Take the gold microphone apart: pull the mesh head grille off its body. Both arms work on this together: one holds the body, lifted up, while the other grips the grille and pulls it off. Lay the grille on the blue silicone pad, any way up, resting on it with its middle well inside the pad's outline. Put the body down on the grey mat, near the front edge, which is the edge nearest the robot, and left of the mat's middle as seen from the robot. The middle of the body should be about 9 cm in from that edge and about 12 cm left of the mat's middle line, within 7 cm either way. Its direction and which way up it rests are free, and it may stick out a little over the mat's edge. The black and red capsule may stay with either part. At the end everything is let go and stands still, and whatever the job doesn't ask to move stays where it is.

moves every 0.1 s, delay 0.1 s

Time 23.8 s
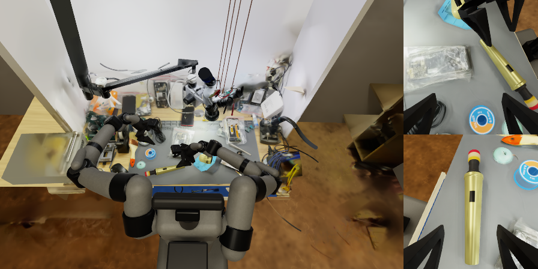C557 R470769383431569478469500595059e572715336 L447750407564575481471500404073e400687330

R500498500
R500497500
R500498500
hold
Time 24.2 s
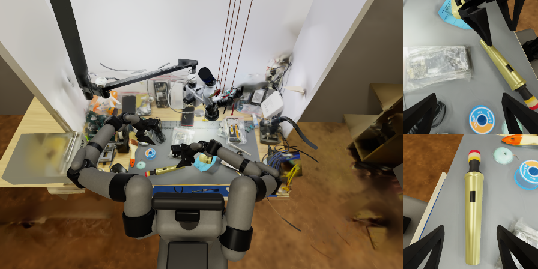C557 R470768383431569478469500595059e572715336 L447750407564575481471500404073e400687330

hold
hold
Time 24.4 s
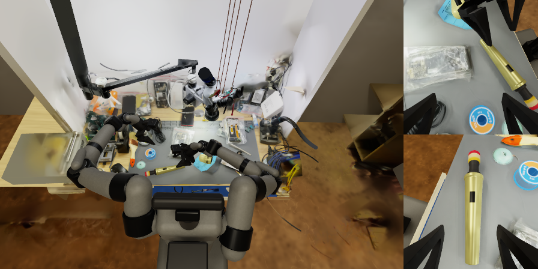C557 R470768383431569478469500595059e572715336 L447750407564575481471500404073e400687330

hold
hold
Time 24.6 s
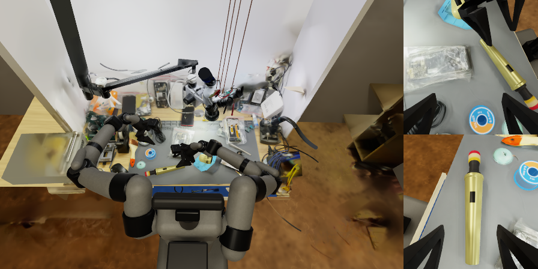C557 R470768383431569478469500595059e572715336 L447750407564575481471500404073e400687330

hold
hold
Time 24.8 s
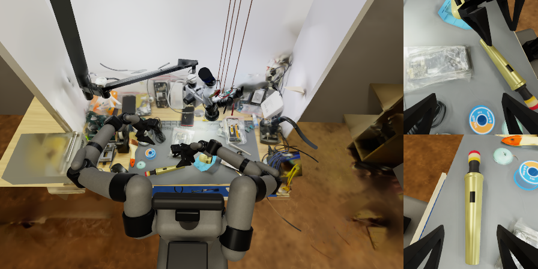C557 R470768383431569478469500595059e572715336 L447750407564575481471500404073e400687330

hold
hold
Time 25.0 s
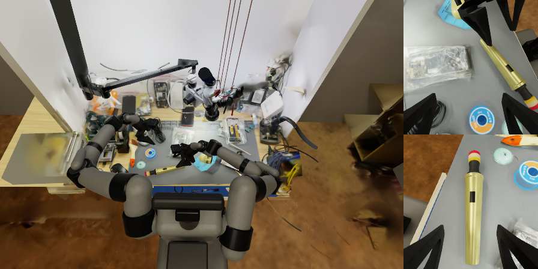C557 R470768383431569478469500595059e572715336 L447750407564575481471500404073e400687330

hold
hold
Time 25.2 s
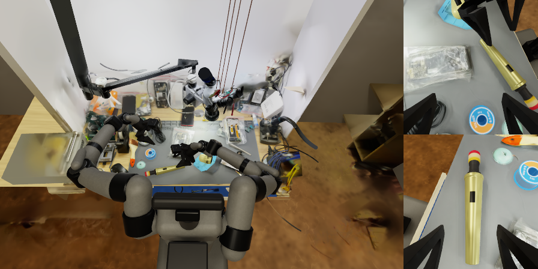C557 R470768383431569478470500595059e572715336 L447750407564575481471500404073e400687330

hold
hold
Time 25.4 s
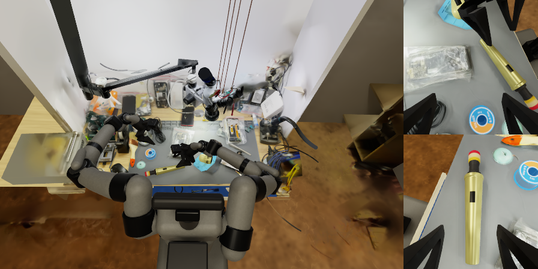C557 R470768383431569478470500595059e572715336 L447750407564575481471500404073e400687330

done
